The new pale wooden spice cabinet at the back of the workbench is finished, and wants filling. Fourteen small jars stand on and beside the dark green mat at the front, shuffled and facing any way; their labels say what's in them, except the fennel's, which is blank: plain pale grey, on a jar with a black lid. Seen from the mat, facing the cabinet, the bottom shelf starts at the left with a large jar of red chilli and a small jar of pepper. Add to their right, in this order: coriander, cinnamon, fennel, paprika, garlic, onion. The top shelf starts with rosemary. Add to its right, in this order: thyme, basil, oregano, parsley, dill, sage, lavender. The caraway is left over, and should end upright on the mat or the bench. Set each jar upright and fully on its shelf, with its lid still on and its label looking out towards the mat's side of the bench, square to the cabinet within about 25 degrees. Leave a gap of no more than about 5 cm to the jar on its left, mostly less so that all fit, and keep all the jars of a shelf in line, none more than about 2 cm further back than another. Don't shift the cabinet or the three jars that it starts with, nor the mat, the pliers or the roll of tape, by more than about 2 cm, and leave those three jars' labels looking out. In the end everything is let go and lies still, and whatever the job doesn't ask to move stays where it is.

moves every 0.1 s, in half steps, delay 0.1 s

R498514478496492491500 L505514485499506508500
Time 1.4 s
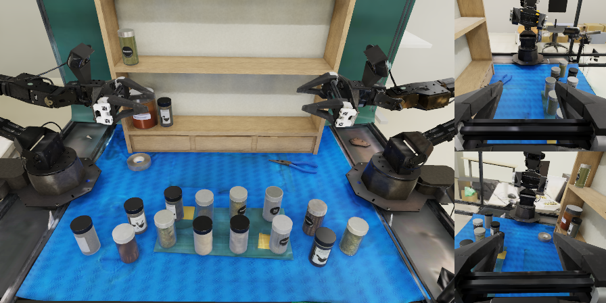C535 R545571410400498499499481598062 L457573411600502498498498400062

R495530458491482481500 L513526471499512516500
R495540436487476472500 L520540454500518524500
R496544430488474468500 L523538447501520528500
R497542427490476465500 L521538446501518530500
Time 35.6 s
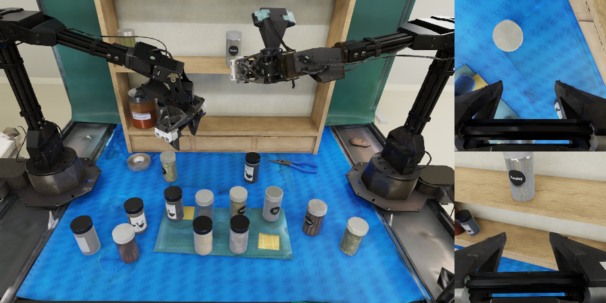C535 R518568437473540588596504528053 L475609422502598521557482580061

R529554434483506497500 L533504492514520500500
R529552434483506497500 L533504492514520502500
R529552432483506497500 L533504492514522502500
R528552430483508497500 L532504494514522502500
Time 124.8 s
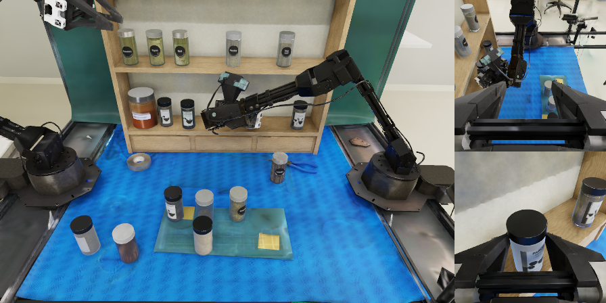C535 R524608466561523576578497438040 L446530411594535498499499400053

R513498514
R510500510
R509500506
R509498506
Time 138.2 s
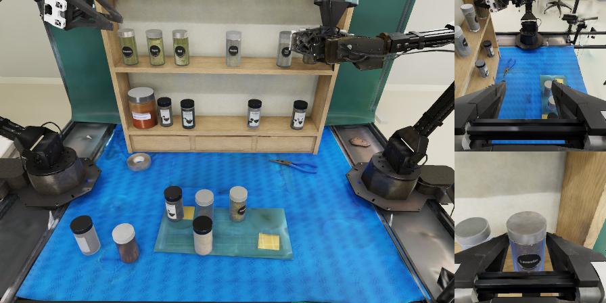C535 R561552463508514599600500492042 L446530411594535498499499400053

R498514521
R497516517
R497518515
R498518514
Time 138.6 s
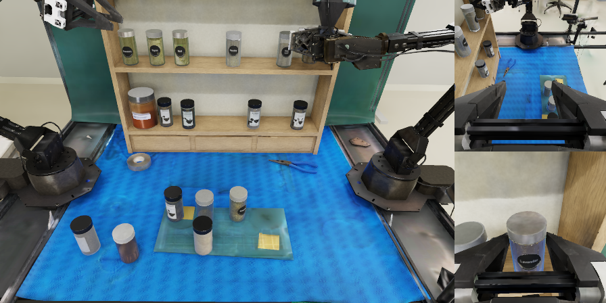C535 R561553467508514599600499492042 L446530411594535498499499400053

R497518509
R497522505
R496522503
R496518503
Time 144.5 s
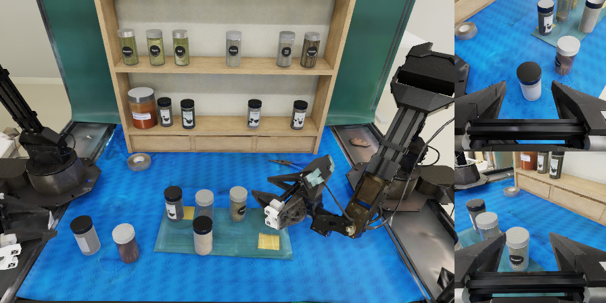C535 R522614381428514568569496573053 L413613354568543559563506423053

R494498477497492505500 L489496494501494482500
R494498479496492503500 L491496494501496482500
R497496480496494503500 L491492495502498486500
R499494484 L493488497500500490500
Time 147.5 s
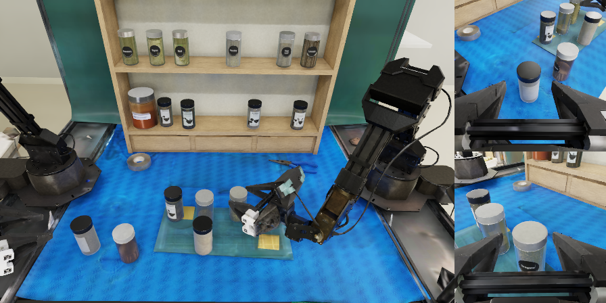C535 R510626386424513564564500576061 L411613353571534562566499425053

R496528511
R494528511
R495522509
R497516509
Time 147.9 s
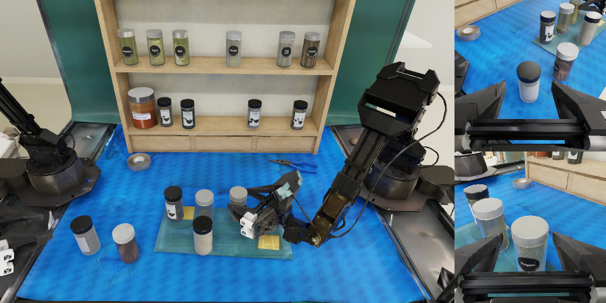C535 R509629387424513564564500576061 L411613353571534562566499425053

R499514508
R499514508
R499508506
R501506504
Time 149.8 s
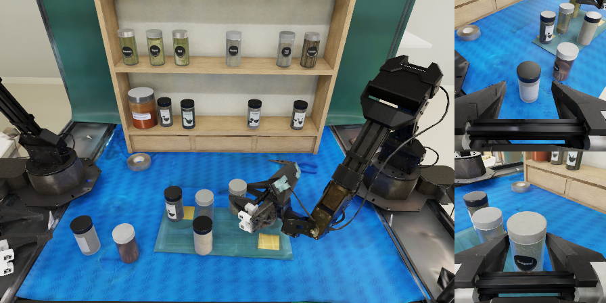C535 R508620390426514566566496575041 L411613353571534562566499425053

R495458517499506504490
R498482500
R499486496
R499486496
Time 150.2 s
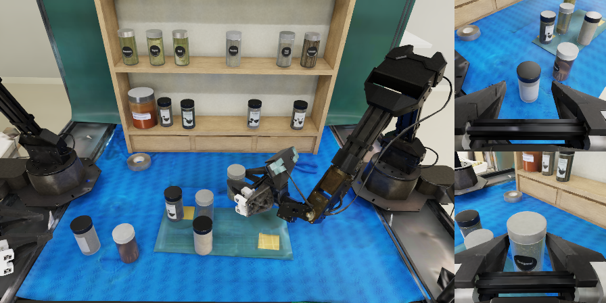C535 R507617393428513569569497573041 L411613353571534562566499425053

R497486496
R497488494
R497490494
R499494496
R501496496
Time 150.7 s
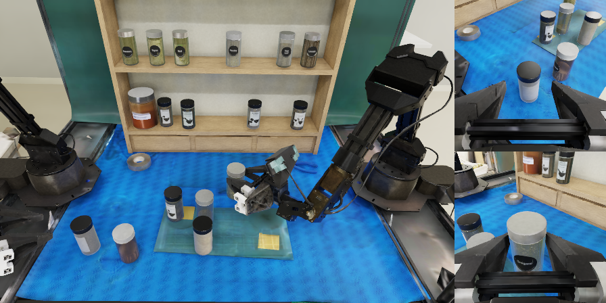C535 R507615392428513568569498573041 L411613353571534562566499425053

R500498498
hold
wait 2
R495484517500506498490
R487466533501512496490
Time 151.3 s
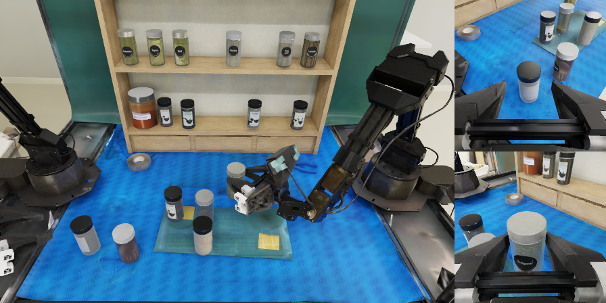C535 R507614392428513569569497573041 L411613353571534562566499425053

R480440556502520498490
R475424576502528498490
R474416582502530500490
R474412584500530500490
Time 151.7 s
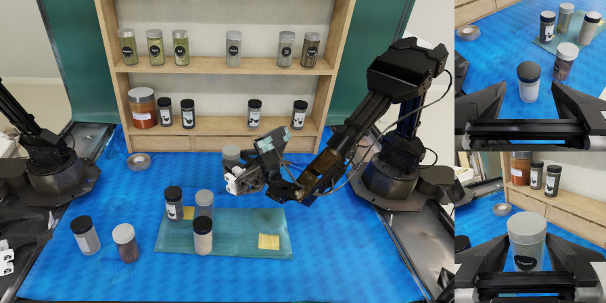C535 R503603402439513578578493562041 L411613353571534562566499425053

R476412583500528502490
R476410583500528502490
R476410583501528504490
R476410585501528504490
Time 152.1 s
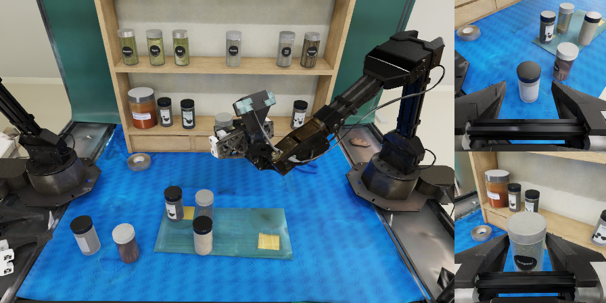C535 R499588416453512587587492548041 L411613353571534562566499425053

R479412587501528504490
R481412589501528504490
R481412587501528504490
R478414585499526504490
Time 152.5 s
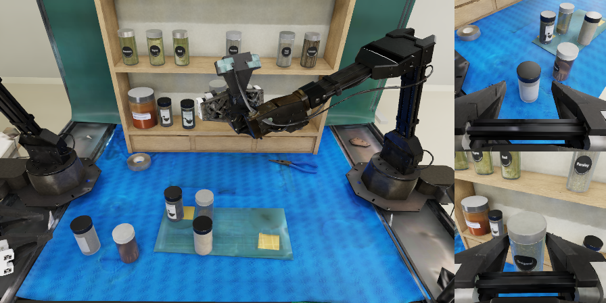C535 R495572430468511594594493533041 L411613353571534562566499425053

R478416581497522505490
R477416577497518505490
R479432575497512507490
R481450574497508507490
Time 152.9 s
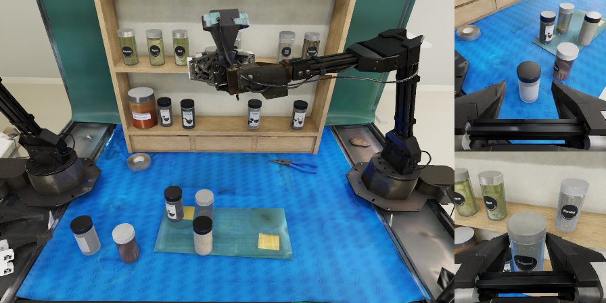C535 R493556444479513597598496521041 L411613353571534562566499425053

R482466570497506505490
R480484571
R478500569
R481506562
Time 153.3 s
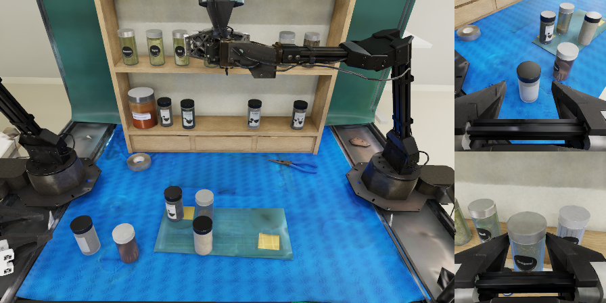C535 R491552455482515597598499518041 L411613353571534562566499425053

R483508556
R486508545
R484508535
R486506527
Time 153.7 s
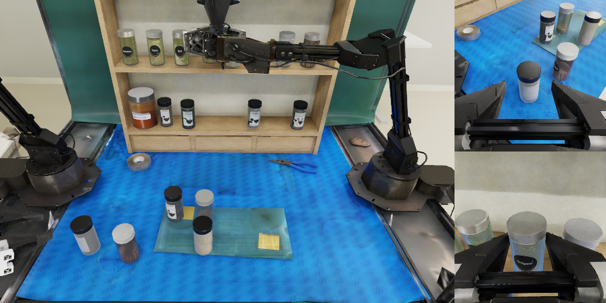C535 R489552463482515597598499518041 L411613353571534562566499425053

R488510522
R489512518
R489514520
R491514516
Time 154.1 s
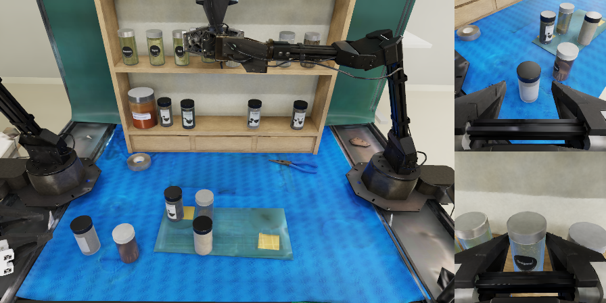C535 R489553465482515597598498519041 L411613353571534562566499425053

R492520514
R494522509
R493524507
R493520507
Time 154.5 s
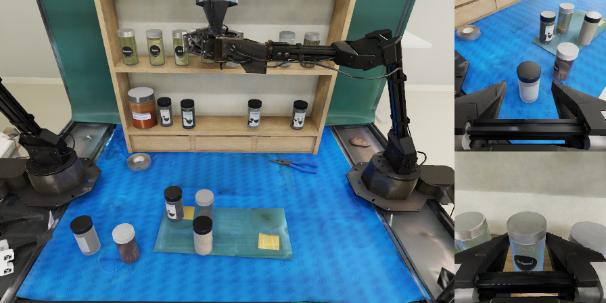C535 R489554466482515597598499518041 L411613353571534562566499425053

R493516507
R493512507
R493512507
R493512507
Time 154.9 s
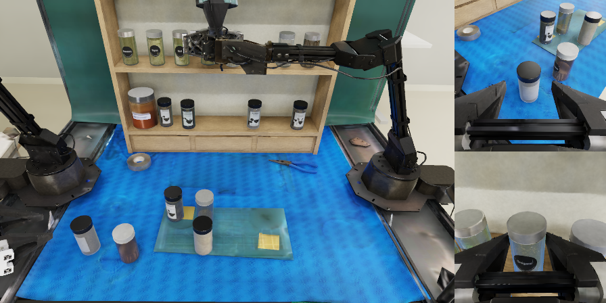C535 R488555466482515597598499519041 L411613353571534562566499425053

R495510505
R497506505
hold
hold
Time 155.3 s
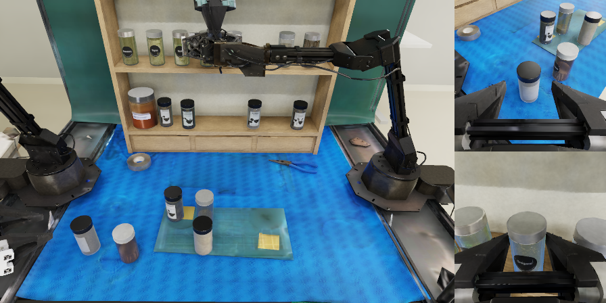C535 R488556467482514597598498519041 L411613353571534562566499425053

hold
hold
R500500498500500502514
R500500498500500502513
R500502498500500500509
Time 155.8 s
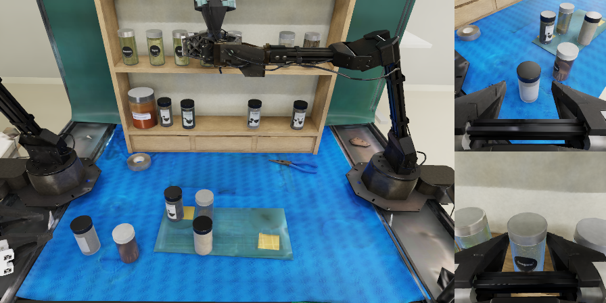C535 R488556467482514597598499519052 L411613353571534562566499425053

hold
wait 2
R504500475
R507496450
R503498424497490496500
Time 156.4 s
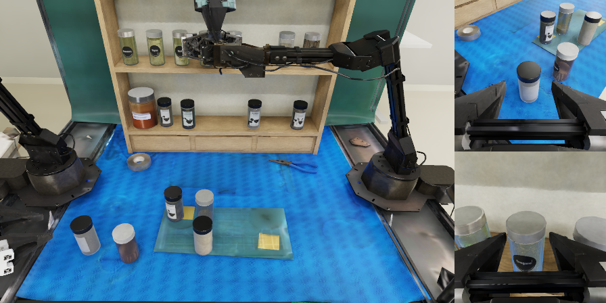C535 R488557465483514598598497518053 L411613353571534562566499425053

R498500407497480494500
R499496423495480497500
R493510436495472493500
R488526445492464489500
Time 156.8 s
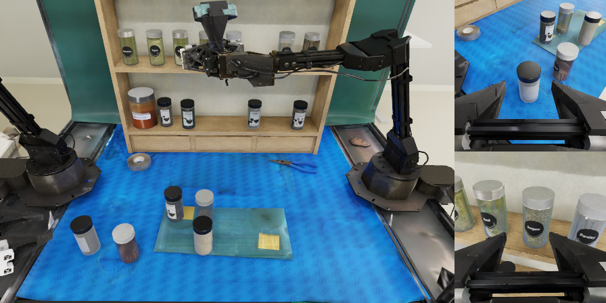C535 R487560452472517595595493529053 L411613353571534562566499425053

R485540448490460488500
R484544446490458488500
R486548446490456488500
R490550445490456488500
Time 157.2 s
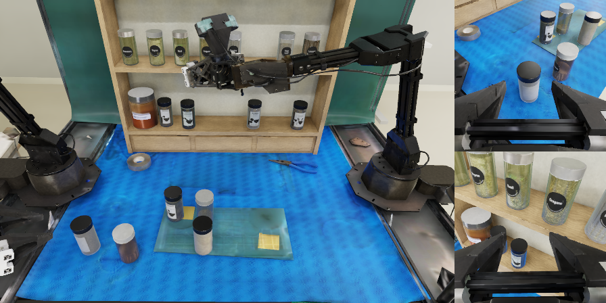C535 R485570444452526584584487552053 L411613353571534562566499425053

R493550446488456488500
R494550444488454488500
R496548444488454490500
R497546448488456492500
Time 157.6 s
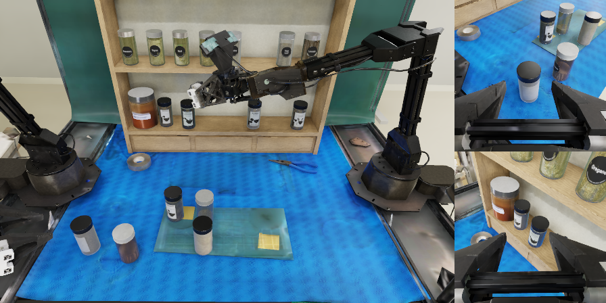C535 R483581435434536566566485574053 L411613353571534562566499425053

R500542451488456492500
R500542453490456492500
R502538455491456494500
R502534453491456495500
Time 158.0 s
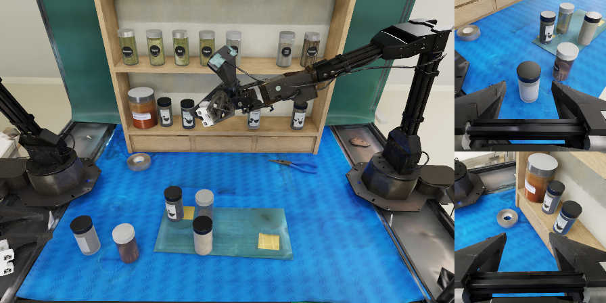C535 R483590426421544544543487590053 L411613353571534562566499425053

R502532453491454495500
R504528455491454495500
R505528457491454495500
R505526459491456497500
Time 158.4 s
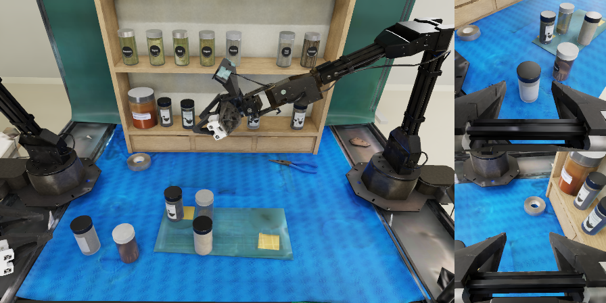C535 R484597419415549518515490598053 L411613353571534562566499425053

R506524462489458498500
R508522464489456498500
R509524468491456495500
R511532470495452493500
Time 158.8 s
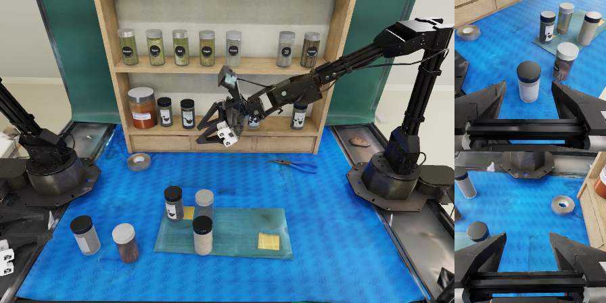C535 R485600413413549493489495599053 L411613353571534562566499425053

R511534472495452495500
R510530474491454495500
R506522475490456500500
R502516477490456502500
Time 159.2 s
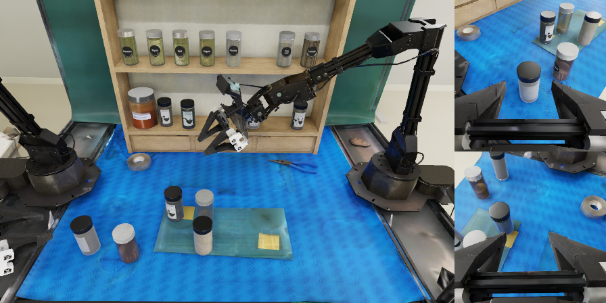C535 R488607408422552466460499592053 L411613353571534562566499425053

R498508478491456504500
R498506478491456504500
R498504478491456506500
R498502478491456506500
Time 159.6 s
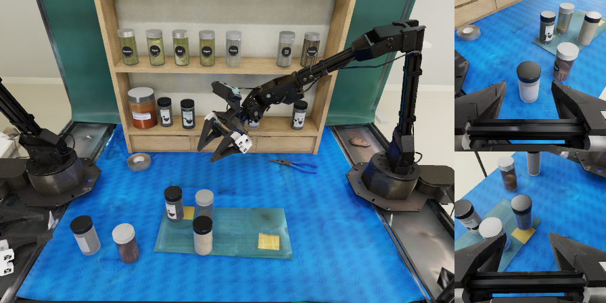C535 R489610405434550444436502577053 L411613353571534562566499425053

R498500480489456508500
R501500482489456508500
R501502484490456510500
R501500484488456510500
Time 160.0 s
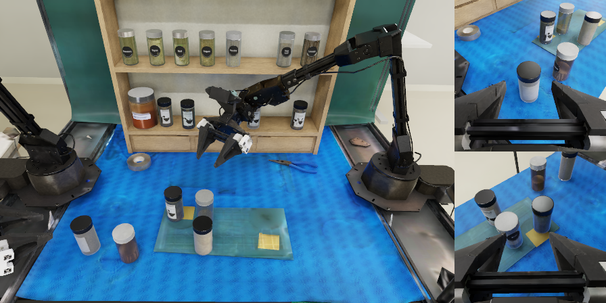C535 R491612402452546425417503556053 L411613353571534562566499425053

R502500486488460510500
R504498489488464510500
R501496492490472510500
R501496494490474510500
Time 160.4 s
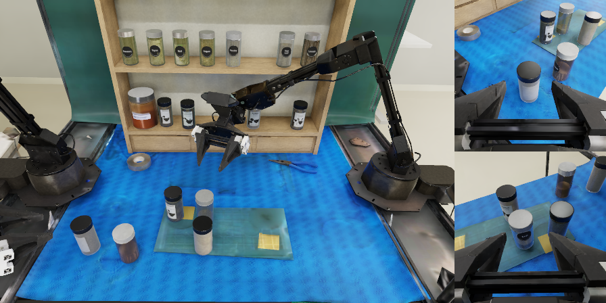C535 R493614400469540414406503535053 L411613353571534562566499425053

R501496494490474510500
R501498496490474510500
R497492496494484509500
R494488499495494507500
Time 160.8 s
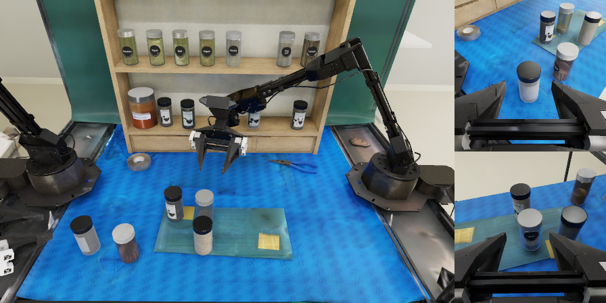C535 R494616399482536409402501520053 L411613353571534562566499425053

R491484497495498505500
R492486499495500505500
R492486499495500505500
R490486500495502505500
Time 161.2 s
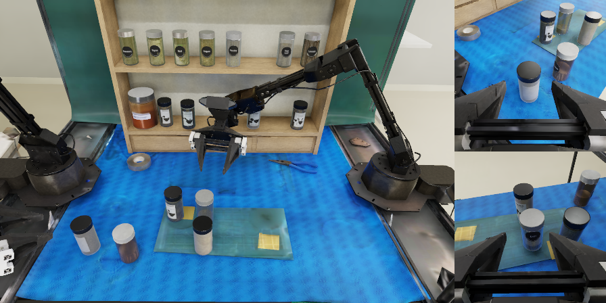C535 R494616399482536408402501519053 L411613353571534562566499425053

R492488499
R494492499
R498496498
hold
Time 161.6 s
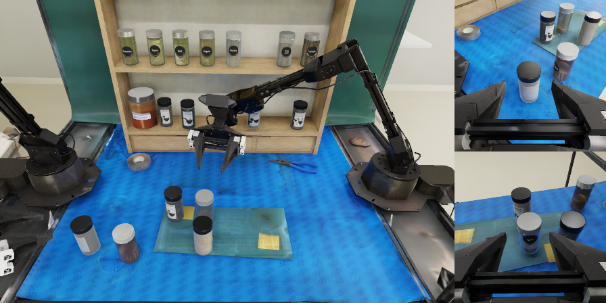C535 R493615399481534408402499520053 L411613353571534562566499425053

hold
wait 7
R497512480502500500509 L514510512498498500509
R489520463500500500509 L530520523498498500509
R488536443500500500505 L545534537500496500505
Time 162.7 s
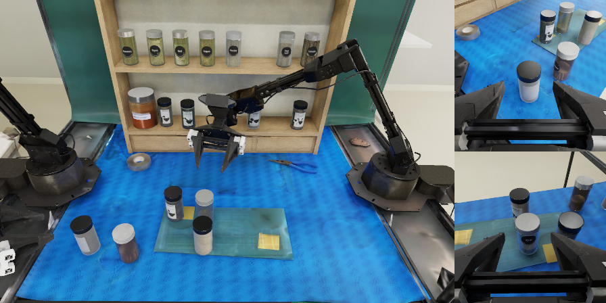C535 R492615398479534408402498521061 L412615354571535561566499425061

R490546433 L548540540
R495544440500500498500 L541538535
R498542454 L530538529
R498542468 L523538524
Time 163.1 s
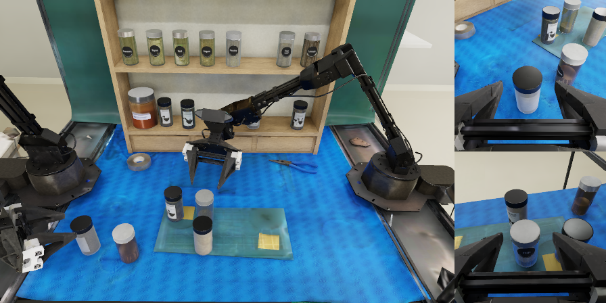C535 R489621388479534408402497521061 L419621360570536562567498426061

R499538474 L518534521504498499500
R502534477 L515530518
R505524481 L513522514
R505522483 L508518513
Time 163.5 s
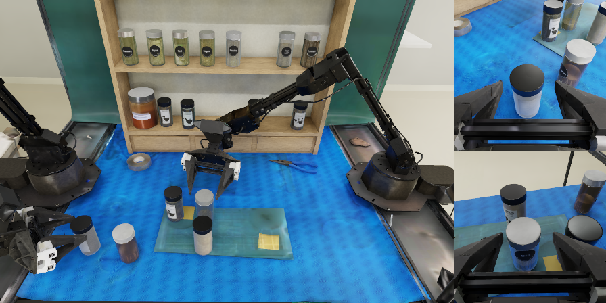C535 R489626386479533408402497522061 L421625361570536562567498426061

R505520485 L508518513
R505524485 L506520511
R507524484 L508522513
R507524484501500496500 L508522513
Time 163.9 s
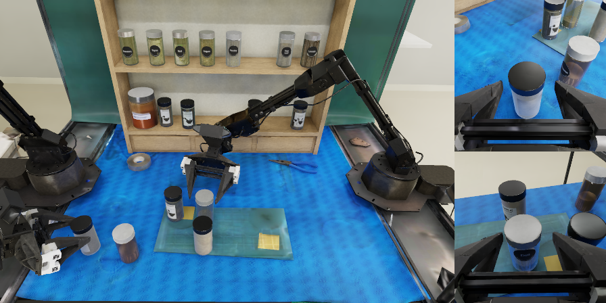C535 R488629385479533408402497522061 L422628362570536562567498426061

R506520487 L506516513
R506514489 L506510509
R506510491 L503506508
R506508491 L503506508
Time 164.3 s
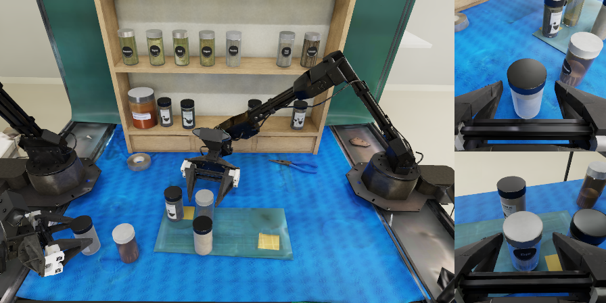C535 R488630384478534409403498522061 L423629363570536562567498426061

R506508491 L503506508
R506508491 L504506509
R507508493 L503504508
R503504495 L501504504
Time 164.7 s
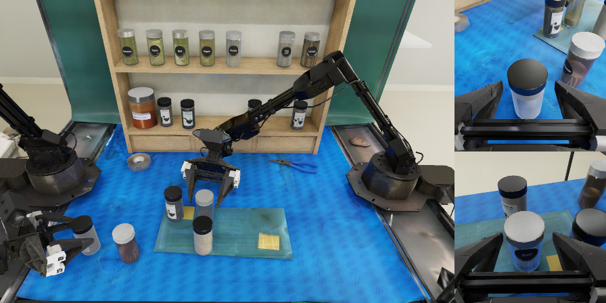C535 R489631383479534408402499522061 L423630363569535563568499426061

hold
hold
hold
hold
R500500500500500500471 L500500500500498500470
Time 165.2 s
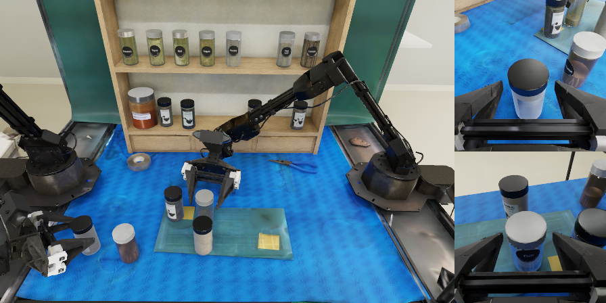C535 R489631383479534408402499522061 L423630364569535563568499426061

R500500500500500500471 L500500500500498500470
R502500498500500500482 L500498500500498500482
R500500500500500500491 L500498498500500500491
R502500500500500500491 L500500498500500500491
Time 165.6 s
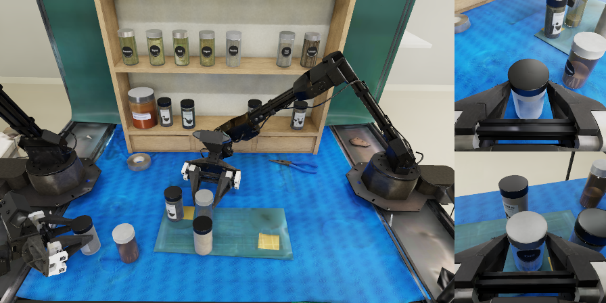C535 R489631383479534408403499522041 L423630364569535564568499427041

R502500500500500500491 L500498498500500500491
R500476500 L500480498
R498448502 L500462498
R494416511502512500490 L511440504496496501490
R487388521503526504490 L520428511496494501490
R484402523503528506490 L526442520498492498490
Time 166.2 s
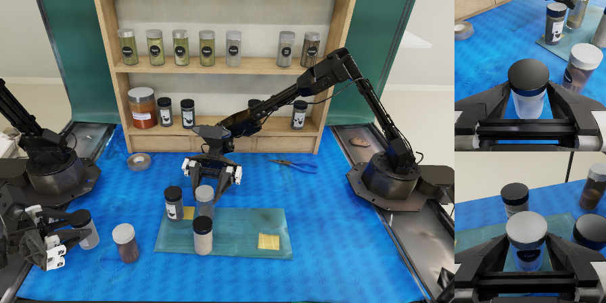C535 R489623384475536410404502527041 L424622365567535565570500428040

R486430525501524504490 L524464522498494498490
R490454522500518502490 L522480521500496498490
R491462520501516504490 L517486515500498500490
R491464518501514504490 L515486514500498500490
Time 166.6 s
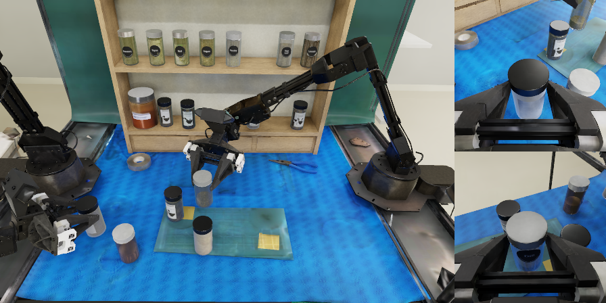C535 R488617386466538414407501538041 L428618368565534568573499431040

R491466516499512504490 L514488512
R491464518499512504490 L514488512500498500490
R491464518499512504490 L512490512
R491466518499512504490 L510490510498498500490
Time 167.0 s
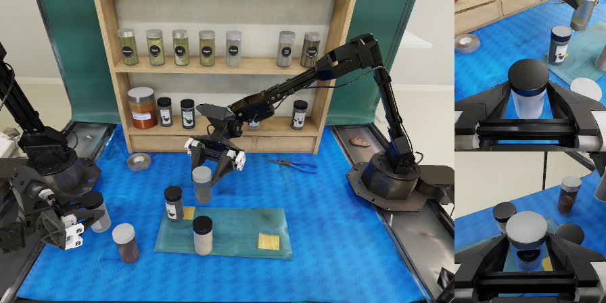C535 R488615387461538416409501542041 L430617370563534570574499433040

R492470514499508504490 L507492505
R494474509499506504490 L504494501
R495476509 L502494500
R495476509 L502496500
